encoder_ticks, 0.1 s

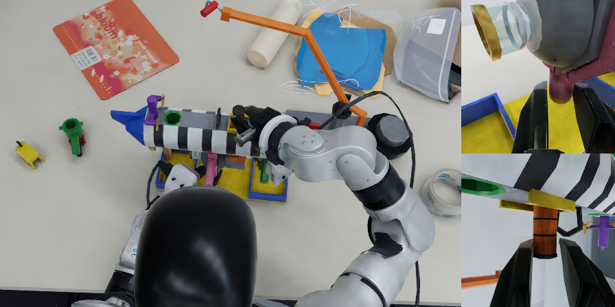R joints -76 -54 16 -15 -66 -66 42, 337 -32 258, 69 56 -47, -63 78 0, 19. L joints -18 12 -11 -4 -6 11 -21, 343 14 61, 78 -61 -11, -62 -79 -2, 18. Camera -101 -28 893, 50 1 -87, 3 -100 0
1186,1433,2230,1877,1302,1292,2520,19,1838,2179,1922,2007,1978,2168,1804,18

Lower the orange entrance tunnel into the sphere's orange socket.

1201,1435,2230,1868,1284,1291,2511,12,1838,2179,1922,2007,1978,2168,1804,15
